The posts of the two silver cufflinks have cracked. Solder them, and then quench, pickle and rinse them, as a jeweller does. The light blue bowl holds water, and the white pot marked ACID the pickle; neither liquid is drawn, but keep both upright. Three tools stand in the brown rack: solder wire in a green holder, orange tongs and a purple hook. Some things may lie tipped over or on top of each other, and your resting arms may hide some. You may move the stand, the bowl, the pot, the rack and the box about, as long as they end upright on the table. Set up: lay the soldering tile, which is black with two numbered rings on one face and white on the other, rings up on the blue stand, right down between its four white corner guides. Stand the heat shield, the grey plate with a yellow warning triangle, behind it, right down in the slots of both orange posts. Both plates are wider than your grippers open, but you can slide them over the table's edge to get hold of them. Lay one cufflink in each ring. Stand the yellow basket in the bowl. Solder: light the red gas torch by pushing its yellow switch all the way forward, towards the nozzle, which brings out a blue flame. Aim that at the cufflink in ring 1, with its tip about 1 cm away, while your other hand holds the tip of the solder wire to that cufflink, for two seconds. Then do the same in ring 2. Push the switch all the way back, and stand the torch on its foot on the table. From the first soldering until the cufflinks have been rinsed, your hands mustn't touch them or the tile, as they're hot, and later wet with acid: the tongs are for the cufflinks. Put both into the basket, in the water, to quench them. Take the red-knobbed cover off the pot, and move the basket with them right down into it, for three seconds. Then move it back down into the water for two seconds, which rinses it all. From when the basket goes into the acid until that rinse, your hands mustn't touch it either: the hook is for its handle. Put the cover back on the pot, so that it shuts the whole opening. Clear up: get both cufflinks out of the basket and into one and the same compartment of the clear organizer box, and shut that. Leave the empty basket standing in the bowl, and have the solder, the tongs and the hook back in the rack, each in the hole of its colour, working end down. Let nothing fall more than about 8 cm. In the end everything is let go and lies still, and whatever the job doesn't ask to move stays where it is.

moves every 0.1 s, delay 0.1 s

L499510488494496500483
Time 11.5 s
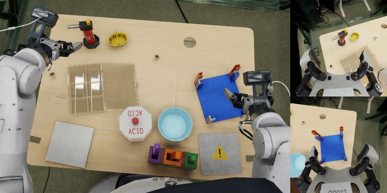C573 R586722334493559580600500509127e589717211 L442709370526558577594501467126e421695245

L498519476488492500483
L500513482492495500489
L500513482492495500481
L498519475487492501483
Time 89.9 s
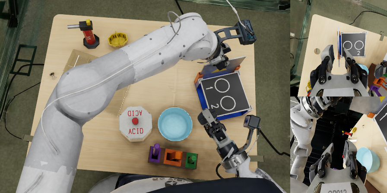C573 R550712313449492586516597519032e631692200 L569711352556581515526500403027e473639297

R490495519496500492500 L475491500500499500500e470498503
R489499519495500491500 L469495499499498500500e465501502
R487498520496500491500 L465496500498497500500
R492496513498500495500 L478497500
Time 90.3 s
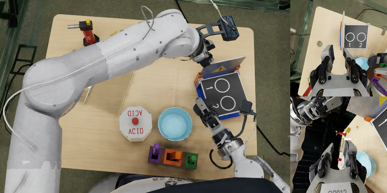C573 R546714321450507586530595510032e629696206 L556708352555582516528499404027e459636299

R491496513498500494500 L478496501500498500500
R489502517495500491500 L470496501500497500500
R487498521496499490500 L463496503500497501500
R492496514498500494500 L478497501
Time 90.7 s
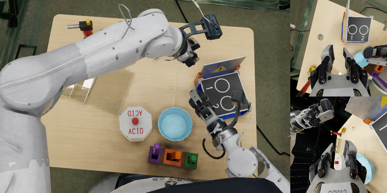C573 R542715327451519585542591504032e626700212 L545708352554583517532499405027e449635298

R492498515498500494500e488510516 L477498501501499500500e479502496
R490503518495500491500 L470498501500498500500e472503494
R489500521495500490500 L463498502499496500500
R492497514498500494500 L478498500
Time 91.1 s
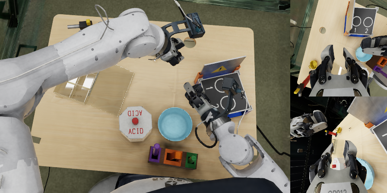C573 R539717333454531584553585497032e621704220 L533707353553583518534499406027e439634296

R491498514498500494500 L478499500500499501500
R490504518495500491500 L470499501500498501500
R487501522495500490500 L462500503500497501500
R492498515498500494500 L476500502
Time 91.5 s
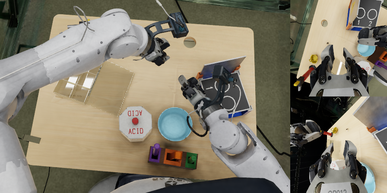C573 R536719339459542581562578492032e616706231 L521707353551584519537499407027e430634293

R491499514498500494500 L478500501500498500500e483504492
R491506518495500490500 L471500501500498500500e479505489
R487503521495499489500 L463502502500497500500
R492500515498500493500 L478500501
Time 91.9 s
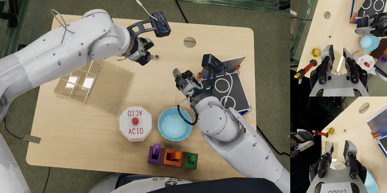C573 R532721346465552578571569486032e611706243 L510708353550584520539499408027e422634289

R492502515498500494500 L478501500500498501500
R491509518495500491500 L471502499
R488508522495500489500 L462502502500497501500
R493505514496501492500e442523493 L476500502
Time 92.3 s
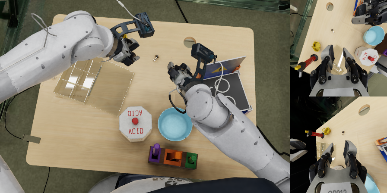C573 R529723352470558576579559485032e604704252 L498709353548585521542499409027e416634285

R492514513492503492500e443517498 L477500502500498500500
R492521517491503491500e453503511 L471500501500498500500
R488518519493501491500 L462501503500497501500e482506484
R494508514496500494500 L477500502e489506490
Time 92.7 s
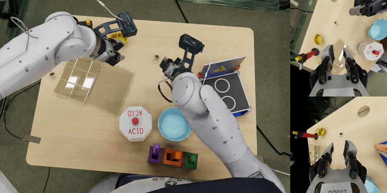C573 R525729358481568570586546479032e585708255 L486710353547585523544499410027e410634280

R493507514496500493500e478492514 L478502502500498500500
R491512518495501490500e470488517 L470503501500498500500
R486515520494500490500 L462505502500496501500
R493509514497500494500 L475504502500497501500
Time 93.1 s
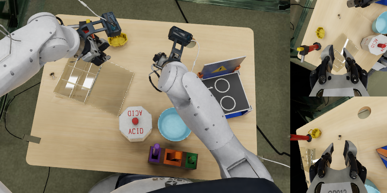C573 R522734364490575565591534475032e575704262 L475711354546586524546500411027e405635275

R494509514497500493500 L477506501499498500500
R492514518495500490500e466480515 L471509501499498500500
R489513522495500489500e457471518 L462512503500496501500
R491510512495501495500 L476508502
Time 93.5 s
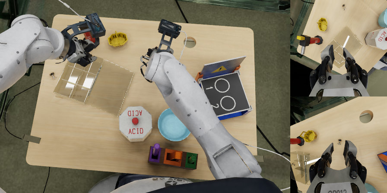C573 R518739371500579561594520474032e566697268 L464714354544586524549500413027e402636272

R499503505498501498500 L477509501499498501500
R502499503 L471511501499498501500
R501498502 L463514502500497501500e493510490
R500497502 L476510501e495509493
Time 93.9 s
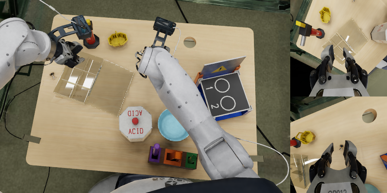C573 R517741373503581558595517472032e560693271 L453718354543587525551500414027e400637269

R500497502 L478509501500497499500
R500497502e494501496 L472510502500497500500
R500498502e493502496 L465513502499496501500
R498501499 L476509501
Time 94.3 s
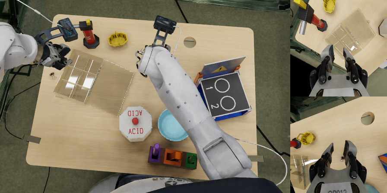C573 R518740374503581559595516473032e559693270 L443722354542587526554500416027e398640266

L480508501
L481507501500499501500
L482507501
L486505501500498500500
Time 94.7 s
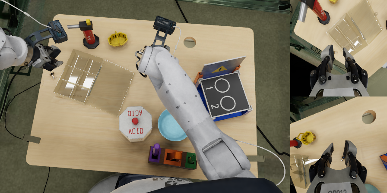C573 R517741373503581558595517472032e558693270 L435726354540588526555500416027e398641266

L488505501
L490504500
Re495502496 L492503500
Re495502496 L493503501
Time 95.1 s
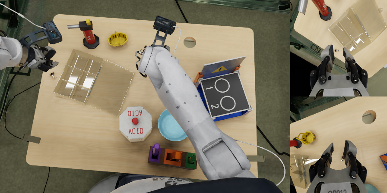C573 R518740374503581559595516473032e558693270 L431727355540588527556500417027e398641265

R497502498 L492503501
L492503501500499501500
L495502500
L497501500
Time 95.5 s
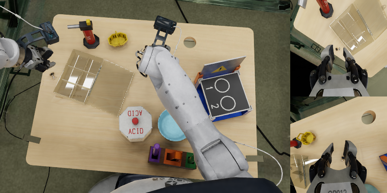C573 R518741374503581558595517472032e557693269 L428728355540588527556500417027e398641265

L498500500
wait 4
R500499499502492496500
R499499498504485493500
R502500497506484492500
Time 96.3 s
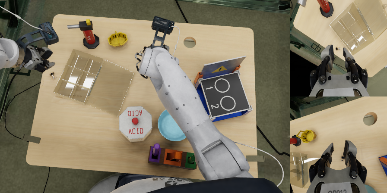C573 R517740373500580560597514480032e558694268 L428728355539588527556500417027e398641265

R501500497506484492500
R501500497505484491500
R501499497505484491500
R501499497505483492500
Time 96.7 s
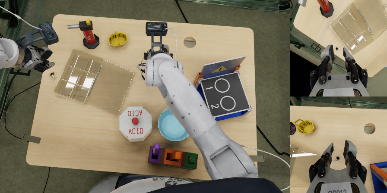C573 R516740372494575566600503505032e565698267 L427728355539588527557500418027e398641265

R501499497505483492500
R501499497505484492500
R500499497506484492500
R501499497506484492500
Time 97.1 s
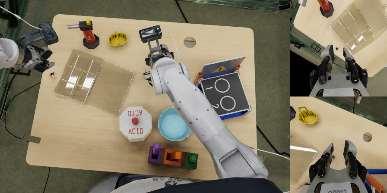C573 R516740371486572568595491529032e573701266 L427728355539588527557500418027e398641265

R501500497505484491500
R501499497505484492500
R501497499506483492500
R502497499506483492500
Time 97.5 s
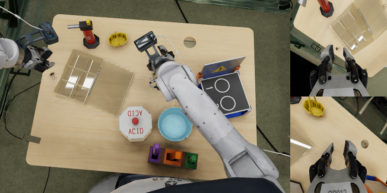C573 R515740369477569569583477550032e580701265 L427728355539588527557500418027e398641265

R501497499506484492500
R501497499506484492500
R501497498506484491500
R502497499506484491505
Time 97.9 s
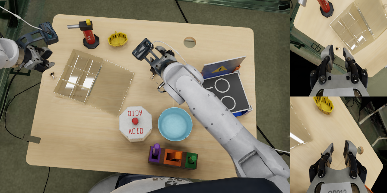C573 R514740368468566567566464567032e587700266 L427728355539588527557500418027e398641265

R501497499506483492505
R502498499506484492500
R502499499506484491500e510494503
R501498499505484491500
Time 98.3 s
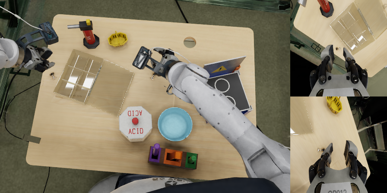C573 R514740367459565563543452577036e593697268 L427728355539588527557500418027e398641265

R502498499505484492500
R504499500506484491500
R504500499506484491500
R503499499506484492500
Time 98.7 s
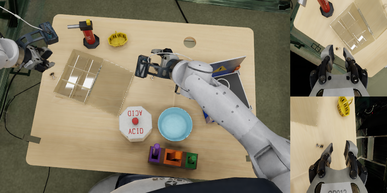C573 R513740365452566557517443580036e596694270 L427728355539588527557500418027e398641265

R503499500505485491500
R503500500505485491500
R502499500506484492500
R505500499506484491500
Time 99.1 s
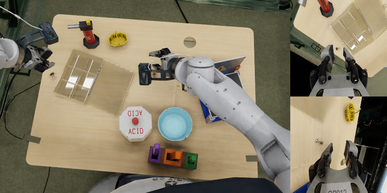C573 R512740364446568550491437577036e599689273 L427728355539588527557500418027e398641265

R504500499506484491500
R503499501503491494500
R504500503501498497500
R502499502
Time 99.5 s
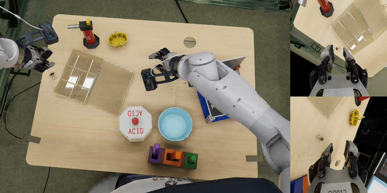C573 R513740363444570544473434570036e601684276 L427728355539588527557500418027e398641265

hold
R501499502
R501499502
R501498502
R500498501
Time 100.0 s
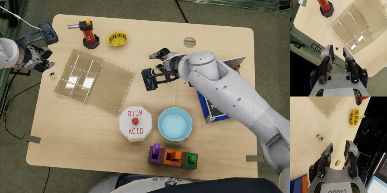C573 R513740363444571544472434570036e601684276 L427728355539588527557500418027e398641265

R500498501
R500498501
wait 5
R501500499502493497505
R501501498504486494505
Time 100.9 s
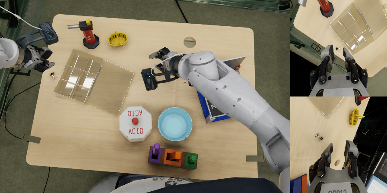C573 R513740363444570543470434569037e601683277 L427728355539588527557500418027e398641265

R504502499505485492500
R504502499505485491500
R502501498505484491500
R501500499505483492500
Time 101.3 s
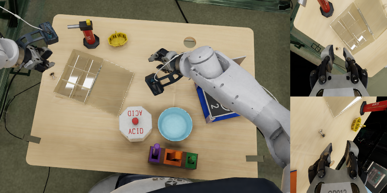C573 R513740361443574536449434555041e601677280 L427728355539588527557500418027e398641265

R501500498505483492500
R502501499505484491500
R501501499505484492500
R501500499505484492500
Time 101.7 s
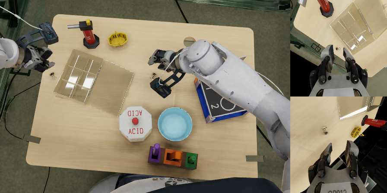C573 R513740360443578527430437534041e598670284 L427728355539588527557500418027e398641265

R502501498505484491500
R501500498505484491500
R501501498505484492500
R501501499506484492500
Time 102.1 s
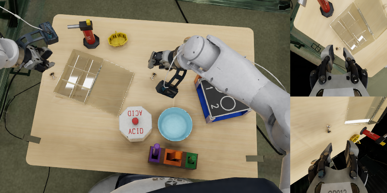C573 R513741358447583519418445511041e594664287 L427728355539588527557500418027e398641265

R501502499505484491505
R501501498505484492505
R501500499505484492500
R502501498505484491500
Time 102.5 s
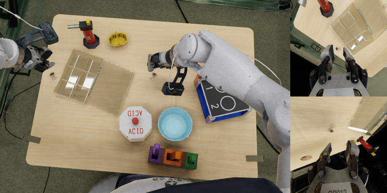C573 R513741357453587514412454486045e589660289 L427728355539588527557500418027e398641265

R500501498505484492500
R501501498505484492500
R502501499505484491500
R501500498505484492500
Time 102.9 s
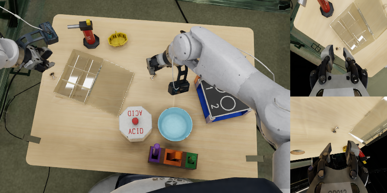C573 R513742356460591509414467462045e584656290 L427728355539588527557500418027e398641265

R501501498505484492500
R501501498505484491500
R500501498505484492500
R501500498505484492500
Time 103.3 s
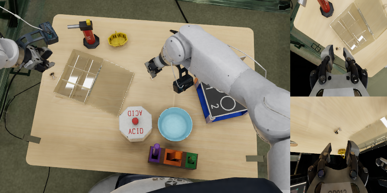C573 R513742354469595508423480440045e579654291 L427728355539588527557500418027e398641265

R502501499505484491505
R500500499505484492505
R500501498505484492500
R501501498506483492500
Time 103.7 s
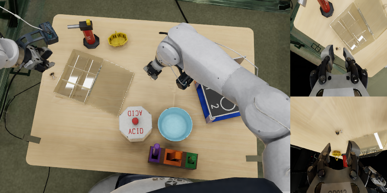C573 R514743354478597509438493422049e574651291 L427728355539588527557500418027e398641265

R500500498503490495500e490488500
Re493491500
R503499503
R501500502
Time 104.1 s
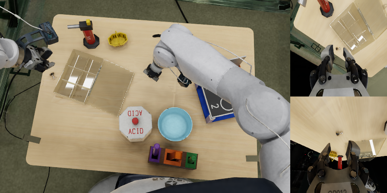C573 R514743353483598510448499415049e571649291 L427728355539588527557500418027e398641265

hold
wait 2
R501506500500492500500
R501512499500485500500
R502518499500487500500
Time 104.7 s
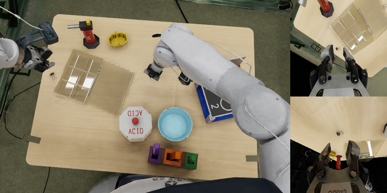C573 R514744353482598509455500411049e570649291 L427728355539588527557500418027e398641265

R501519500500491500500
R501518500500493500500e486508497
R501511499500496500500e488501498
R505509501
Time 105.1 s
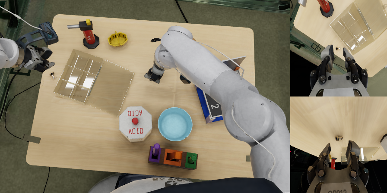C573 R514751352480598506467499406049e567654290 L427728355539588527557500418027e398641265

R503507503
R500509500
R500508499
R500507499
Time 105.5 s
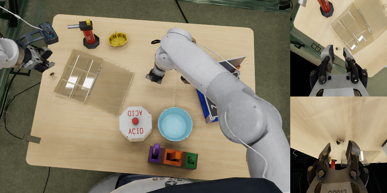C573 R515753353481598506468500405049e565655289 L427728355539588527557500418027e398641265

R499508500
R500508499
R500506499
R500503500e495499499
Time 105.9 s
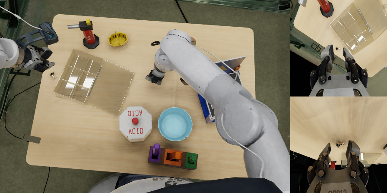C573 R515756353481598506468500405049e563658288 L427728355539588527557500418027e398641265

Re495498499
R503500502501500498460
R502499502500501500460
R500499500500500500464
